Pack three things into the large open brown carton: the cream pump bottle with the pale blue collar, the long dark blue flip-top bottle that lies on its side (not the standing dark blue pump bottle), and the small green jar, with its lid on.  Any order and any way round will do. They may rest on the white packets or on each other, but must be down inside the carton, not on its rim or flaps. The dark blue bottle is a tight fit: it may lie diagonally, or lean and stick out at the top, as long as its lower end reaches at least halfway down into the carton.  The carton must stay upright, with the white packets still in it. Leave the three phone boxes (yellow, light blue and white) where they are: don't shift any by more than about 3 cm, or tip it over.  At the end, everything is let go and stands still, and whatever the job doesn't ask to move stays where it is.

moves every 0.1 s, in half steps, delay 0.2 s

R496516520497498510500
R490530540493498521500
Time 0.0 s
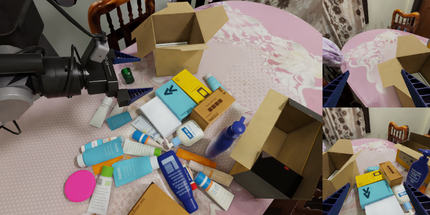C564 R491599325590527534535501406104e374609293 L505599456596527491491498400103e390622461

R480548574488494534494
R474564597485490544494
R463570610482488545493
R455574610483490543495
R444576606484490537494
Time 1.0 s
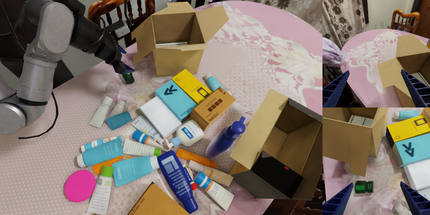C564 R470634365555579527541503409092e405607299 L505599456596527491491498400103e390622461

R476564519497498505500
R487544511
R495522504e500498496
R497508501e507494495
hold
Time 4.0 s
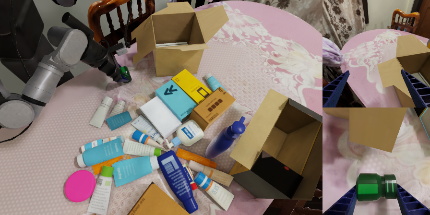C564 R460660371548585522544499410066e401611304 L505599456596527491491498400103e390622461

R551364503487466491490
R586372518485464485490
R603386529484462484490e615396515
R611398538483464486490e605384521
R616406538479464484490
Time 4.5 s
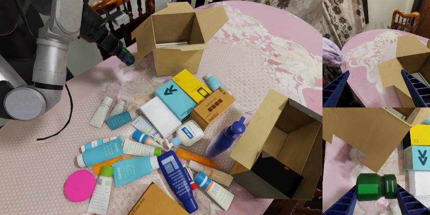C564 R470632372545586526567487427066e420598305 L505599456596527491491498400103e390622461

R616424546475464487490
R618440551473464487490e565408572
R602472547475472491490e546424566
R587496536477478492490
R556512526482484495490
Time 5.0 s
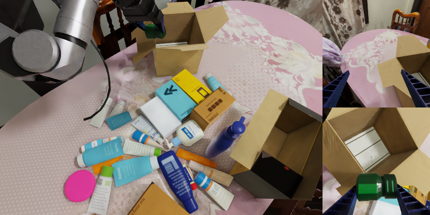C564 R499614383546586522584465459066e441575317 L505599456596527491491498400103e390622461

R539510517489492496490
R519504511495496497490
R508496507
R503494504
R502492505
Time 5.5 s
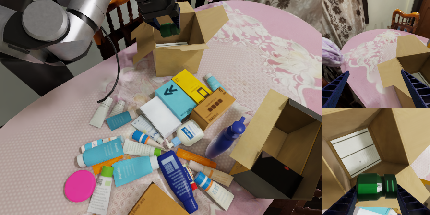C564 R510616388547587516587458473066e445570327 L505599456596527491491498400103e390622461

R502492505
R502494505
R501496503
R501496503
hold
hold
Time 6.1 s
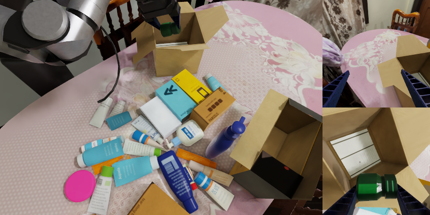C564 R510616388547587517587458473066e445569328 L505599456596527491491498400103e390622461

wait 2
R516518509496494500490
R533534516491488500490
R552568517486484501490
R570588518480478498490
R562608507480482498490
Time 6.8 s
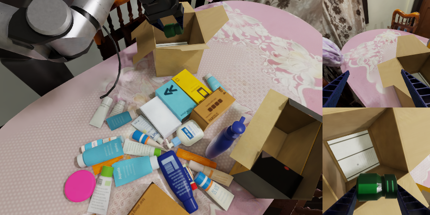C564 R517622392546587516588456484066e445571334 L505599456596527491491498400103e390622461

R552614497484486500490
R532604488488492500490
R517588482493498501490
R507570483
R501556485497500501490
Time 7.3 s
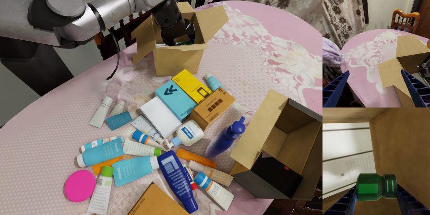C564 R529648393546588512588453502066e443576349 L505599456596527491491498400103e390622461

R500540488
R499532490
R499516493498502499514
R498508495498502499513
R497504496499500502511
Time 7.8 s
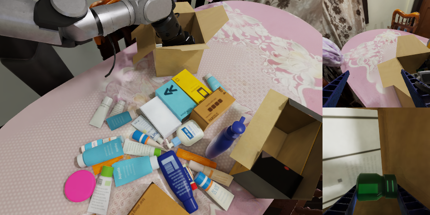C564 R529657391546588511588453502067e441579353 L505599456596527491491498400103e390622461

R497504496
hold
hold
hold
hold
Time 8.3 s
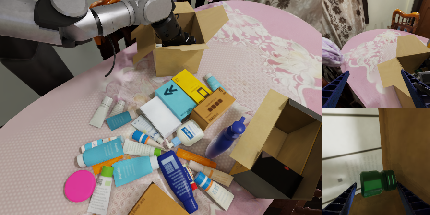C564 R529657391546588511589454503078e442578353 L505599456596527491491498400103e390622461

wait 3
R494476503
R488452505499496502500
R489412508500494504500
R490384510501498507500
R487364495506504506500
R478364474511510506500
R479374443514518503500
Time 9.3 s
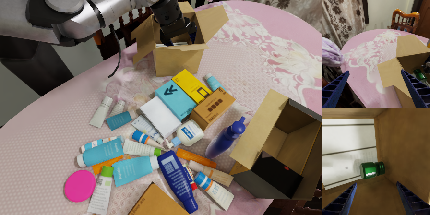C564 R524635391540591511591460502078e444571344 L505599456596527491491498400103e390622461

R476384427517522502500
R479416397518524501489
R480442382519524499489
R479482368519524499485
R482508367519526499490
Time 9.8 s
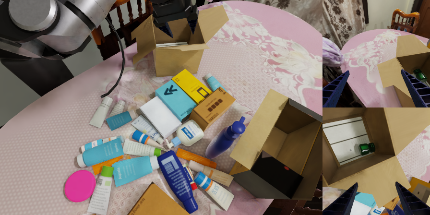C564 R518609368540590517590464477068e443564320 L505599456596527491491498400103e390622461

R481538369520526502487
R483550372521526503491
R483562372520528504488
R485564373519528503492
R486570376519528503493
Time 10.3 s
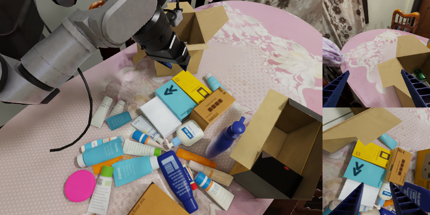C564 R514616338544587523583471452049e430569295 L505599456596527491491498400103e390622461

R489576375520528504500
R489582382519528506500e455538478
R493584389518528505500e468540492
R499580419514522503500
R504576438510518503500
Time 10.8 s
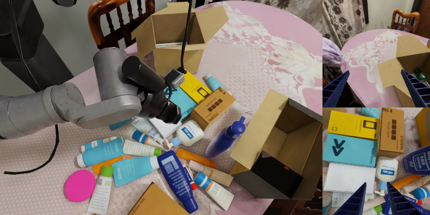C564 R511638305547584528568486428041e416577284 L505599456596527491491498400103e390622461

R506556469508510502500
R504540480504506500500
R507516492
R504502497
hold
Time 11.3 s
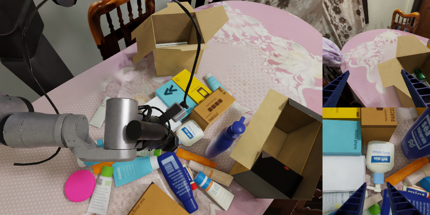C564 R512651296548583529562492422041e416583287 L505599456596527491491498400103e390622461

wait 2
R509518496
R516540495497500501500
R515562497
R515568497497502501500
R509560496
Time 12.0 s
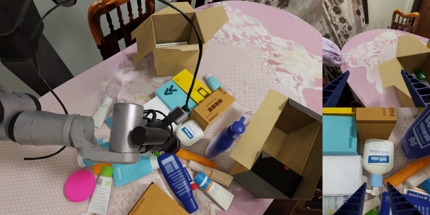C564 R515658296548583528562490422041e419585291 L505599456596527491491498400103e390622461

R505548498
R504534497
R500528500499500502500
R500514500497500501460
R498506504499500502460
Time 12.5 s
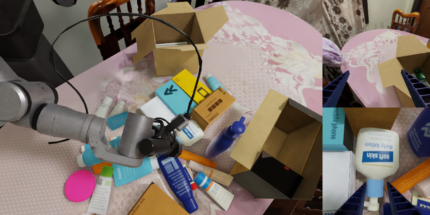C564 R517669295548583527561490422041e424588298 L505599456596527491491498400103e390622461

R498502499500500500471
R498502499500500500471
R498502499500500500471
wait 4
R496480498
R495456497
R498434495
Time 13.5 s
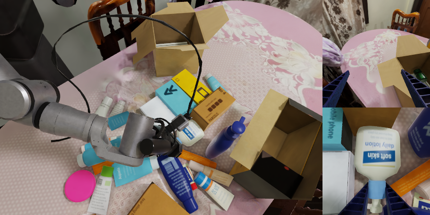C564 R516669295547584526561490421030e424587297 L505599456596527491491498400103e390622461

R497426496
R488408498504502497490
R478394502505504498490
R477382529507504499490
R480376557510504499490
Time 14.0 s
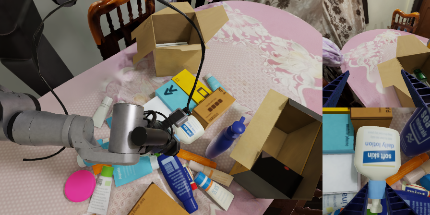C564 R513652294548584527560492420030e417583288 L505599456596527491491498400103e390622461

R488380585510504499490
R494390595507506499490
R500392607508504498490
R502394608510504499490
R502400613509506500490
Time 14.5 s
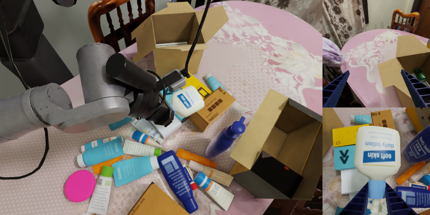C564 R508621314548582530553501415030e415572282 L505599456596527491491498400103e390622461

R504404617509506500490
R502414625508504502490
R500422628507506504490
R500452637507506508490e570490577
R501478640508506511490e569494590
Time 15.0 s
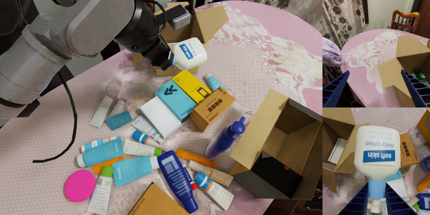C564 R507602341547582533546509412030e426567290 L505599456596527491491498400103e390622461

R499514634506508517490
R502536625504510518490
R499544602502508517490
R500540580501506514490
R503528552501504510490
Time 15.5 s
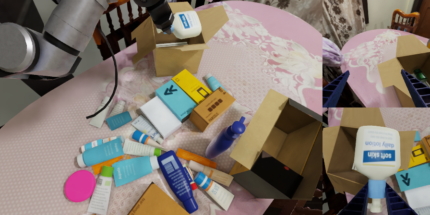C564 R506605377536587534536520409030e441567313 L505599456596527491491498400103e390622461

R504516539502502505490
R506502519e505488512
R502496508e503488499
R505492498
R504492502
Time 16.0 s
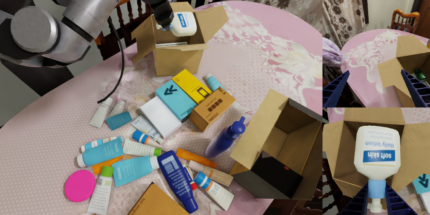C564 R507611385532589533532523408030e444568322 L505599456596527491491498400103e390622461

R503492504
R503492504
R501494503
R502496501
hold
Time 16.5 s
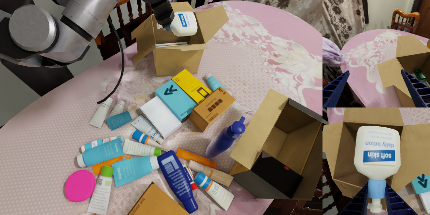C564 R507610385532589533533523408030e444567322 L505599456596527491491498400103e390622461

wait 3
R501516514500502504490
R502532529502504508490
R504560550502506513490
R510578560502510517490
R506594567503508515490
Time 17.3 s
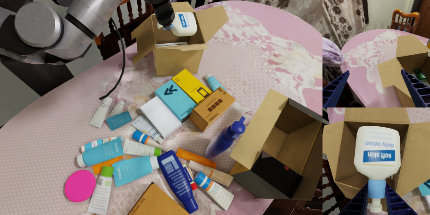C564 R508616391529590534529526408030e445569328 L505599456596527491491498400103e390622461

R511602563503510511490
R505604553502508505490
R499600543
R497590530500502500490
R499578522501502498490
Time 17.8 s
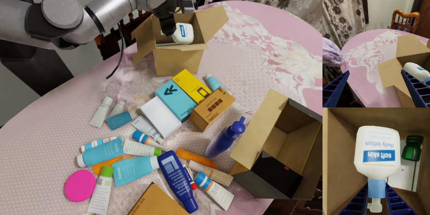C564 R511641407525590535521530407030e444575345 L505599456596527491491498400103e390622461

R503560511
R501548507498500499490
R500536504
R494526506
R495514504500500500517
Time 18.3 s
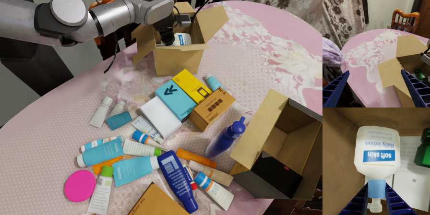C564 R511655411527590535521530407030e442579352 L505599456596527491491498400103e390622461

R495510502500500500517
R494508499499500502513
R495508497
R496506498
R496504500
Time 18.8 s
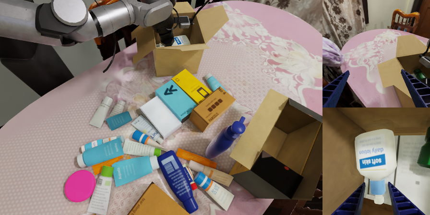C564 R511656412527589535521530407045e441580353 L505599456596527491491498400103e390622461

hold
hold
R499504497
R499502497
hold
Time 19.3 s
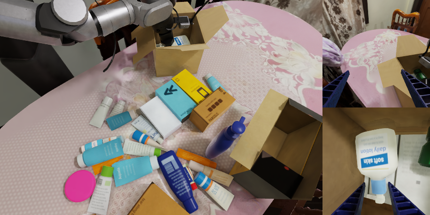C564 R511657411527590535521530407045e441580354 L505599456596527491491498400103e390622461

hold
hold
hold
R499476493
R499454486499500502500
R498420470496502503500
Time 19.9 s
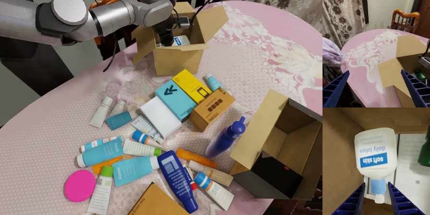C564 R511656411527590535521530407045e441579353 L505599456596527491491498400103e390622461

R496390461495506504500
R502378446494512503500
R503382436491518504500
R506388419488522505500
R504394413488524505500
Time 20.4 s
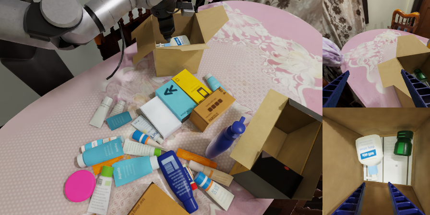C564 R510630397524593526509524403045e445570340 L505599456596527491491498400103e390622461

R506412398489528503510
R509426388490528501510
R511448376490530501511
R513462372490532501507
R512486365488532500510
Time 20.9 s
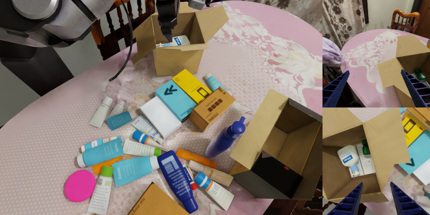C564 R511609368525596509482514403057e446559329 L505599456596527491491498400103e390622461

R512504365489534499507
R505530366486534497511e481500435
R501546368481536497508e479504438
R495560372478534495511
R491566379480534491507
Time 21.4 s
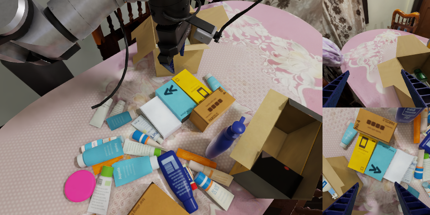C564 R514612333527596489452503413074e442558313 L505599456596527491491498400103e390622461

R485572382479532488509
R486574385480532487506
R485580387480530487500
R486580388481528485500
R488586397484526487500
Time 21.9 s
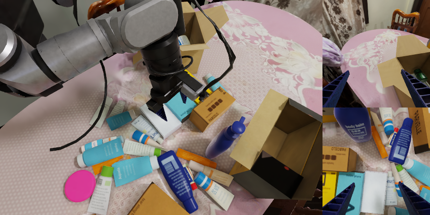C564 R512628304530589464428496431085e435565301 L505599456596527491491498400103e390622461

R489588403486524488500
R494580424490518490500
R497572443492512493500
R501554464496506495500
R499538477
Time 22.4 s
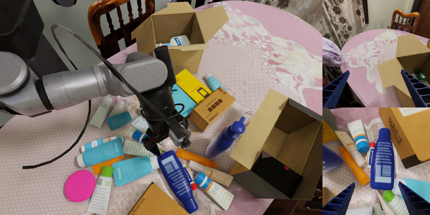C564 R510650278531579446414498448085e430574297 L505599456596527491491498400103e390622461

R501518489
R499506497
hold
hold
hold
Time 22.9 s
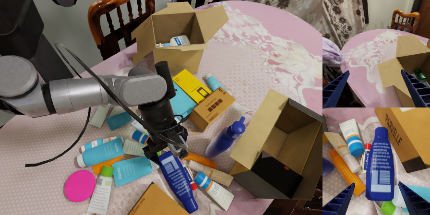C564 R510655275531578446414499449085e430578299 L505599456596527491491498400103e390622461

hold
R500516488504502500505
R498532478509504500505
R497550473508504502506
R501558473508504502500
R502552480506504501500
R502538483504504500500
R507528492
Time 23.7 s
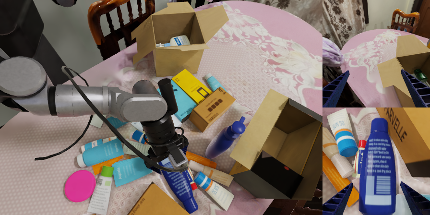C564 R510666269529582450413501451093e431582302 L505599456596527491491498400103e390622461

R504520493503502499500
R503510499503502499460
R503502499501502498460
R504498502501500498460
R502498501500500500460
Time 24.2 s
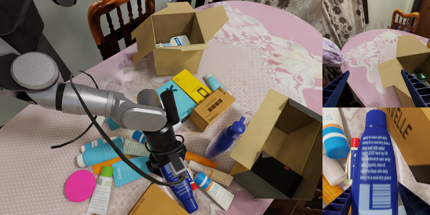C564 R511671268528583452412502452069e433584307 L505599456596527491491498400103e390622461

R502498501500500500460
R502498501500500500460
hold
hold
hold
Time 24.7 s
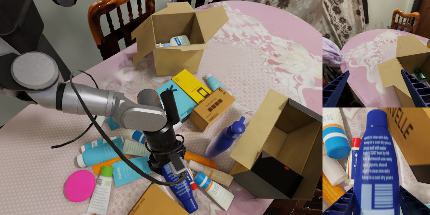C564 R511671268528583452412502452069e433584307 L505599456596527491491498400103e390622461

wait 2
R504474505
R510448508503500499490
R511410522505500498490
R506384535505500498490
R511370551506500497490
R508370561507504495490
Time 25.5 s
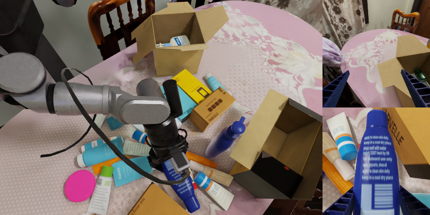C564 R512654272527584454412503453069e432576301 L505599456596527491491498400103e390622461

R512372573510508494490
R514376578513512493490
R521386591517522489490e529466534
R525396600521530486490e535468549
R528414616529538484490
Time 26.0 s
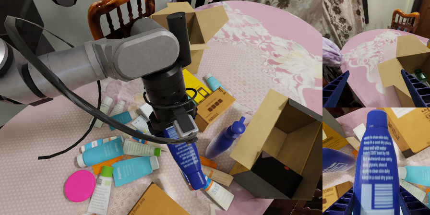C564 R514622290526587459407511466069e435563301 L505599456596527491491498400103e390622461

R529422618529544484490
R526434626529546484490
R527438629531548485490
R520444630531548485490
R516446632531550485490
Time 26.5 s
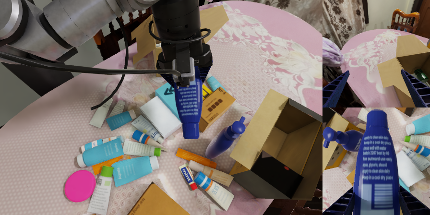C564 R521603323525593474405529511069e443554319 L505599456596527491491498400103e390622461

R511450634530550487490
R506452635530550487490
R500460637532550488490
R496464639531550490490
R497478638533552491490e490476568
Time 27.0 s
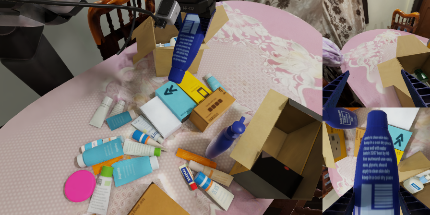C564 R523592355527595487424530558069e446547337 L505599456596527491491498400103e390622461

R500488637534552491490e488484564
R508514602525542491490
R510534585522534494490
R510540549514522496490
R504532530508512498490
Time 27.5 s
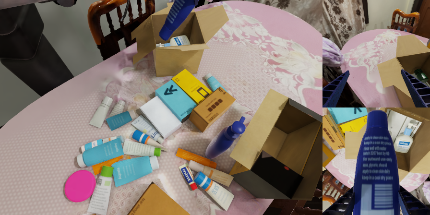C564 R524591389533594501464511593069e444545353 L505599456596527491491498400103e390622461

R505516512504506497490
R501506507
hold
hold
hold
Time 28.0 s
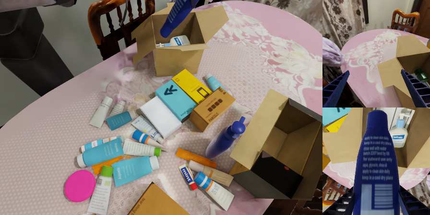C564 R524595394534594503469508595069e444549356 L505599456596527491491498400103e390622461

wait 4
R504520505502502501490
R508540511504506500490
R506578519505510498490
R507600524505512498490
R500612525506510501490
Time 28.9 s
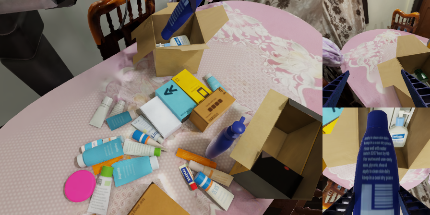C564 R526603395536593504475505597069e444553356 L505599456596527491491498400103e390622461

R498610520506510501490
R495596513504508500490
R494578511
R496558507502502501490
R495548504
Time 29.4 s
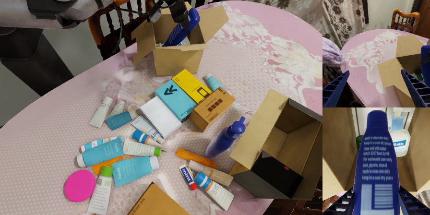C564 R526628400537593506482501598069e444567356 L505599456596527491491498400103e390622461

R499534502
R499526502
R499514502500500500523
R497506501500500500523
R497500501500500500518
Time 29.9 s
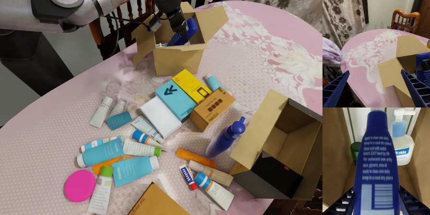C564 R526636400536593506484500599070e443571357 L505599456596527491491498400103e390622461

hold
R498504499
R498504499
hold
hold
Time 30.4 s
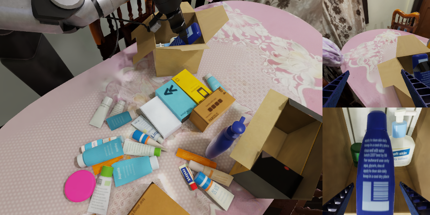C564 R526636400536593506484500599090e443571357 L505599456596527491491498400103e390622461

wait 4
R500482500
R500462500
R499428497
R494408494
R487400491
R479402488
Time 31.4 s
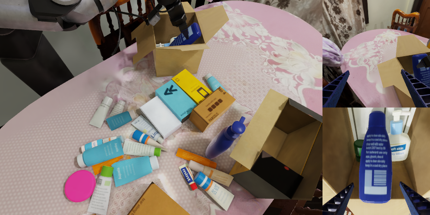C564 R525623400536593505484501599090e444567355 L505599456596527491491498400103e390622461

R477418487
R479434488
R484456491
R491468495
R495486497
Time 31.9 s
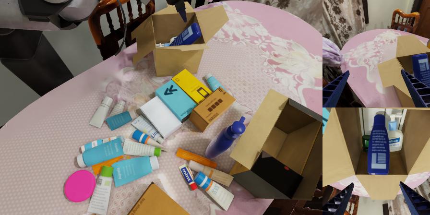C564 R519605396536593505484501599090e446561349 L505599456596527491491498400103e390622461

R501494498e502490492
Re501490494
R503498495
hold
hold
